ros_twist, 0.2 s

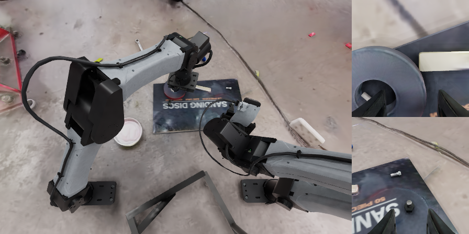R 265 -204 83, 87 -33 -38, -35 -94 1, 30. L 385 -24 33, 17 -6 -98, -26 -96 1, 49. Camera 55 13 567, 35 -1 -94, -1 -100 1

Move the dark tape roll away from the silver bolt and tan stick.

right_twist: {linear: {x: -0.002, y: -0.001, z: -0.002}, angular: {x: -0.01, y: 0.01, z: 0.00}}
right_gripper: {position: 0.031}
left_twist: {linear: {x: 0.001, y: 0.000, z: 0.004}, angular: {x: 0.00, y: 0.00, z: 0.00}}
left_gripper: {position: 0.050}
